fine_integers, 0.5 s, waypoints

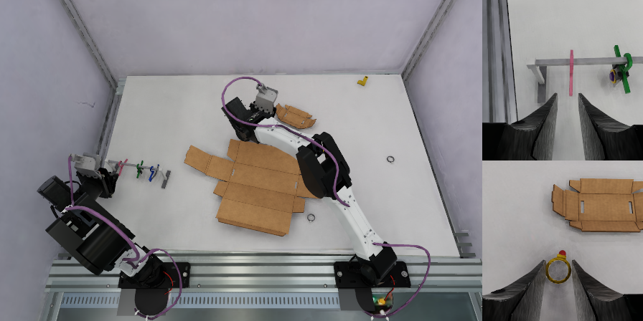R 508 -33 50, 77 -44 -46, -49 -87 2, 26. L 290 461 78, 93 -20 -32, -21 -98 0, 21. Camera -167 21 946, 50 4 -87, 0 -100 -4
50767,-3296,4958,23948,-6161,14466,2637,28966,46071,7765,24435,-2636,17576,2105

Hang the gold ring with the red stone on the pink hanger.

50762,-3310,4943,23946,-6159,14464,0,31258,45431,4773,24318,-2930,17354,2066
